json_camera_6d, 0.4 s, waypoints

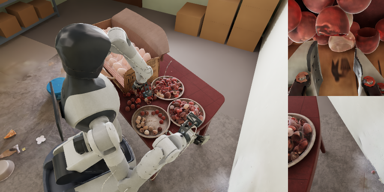R 279 164 970, 76 -26 59, 60 61 -51, 126. L -58 -55 1474, -24 40 88, -83 39 -40, 35. Camera 1123, 0 -66 -75
{"right": {"position": [0.279, 0.164, 0.970], "rotation": [0.233, -0.745, -0.625, 0.605, 0.615, -0.506], "gripper": 0.126}, "left": {"position": [-0.058, -0.055, 1.474], "rotation": [0.509, 0.829, -0.234, -0.826, 0.393, -0.404], "gripper": 0.035}}

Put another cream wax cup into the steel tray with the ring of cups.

{"right": {"position": [0.279, 0.164, 0.970], "rotation": [0.233, -0.745, -0.625, 0.605, 0.615, -0.506], "gripper": 0.126}, "left": {"position": [-0.066, -0.045, 1.494], "rotation": [0.510, 0.829, -0.228, -0.823, 0.394, -0.408], "gripper": 0.035}}
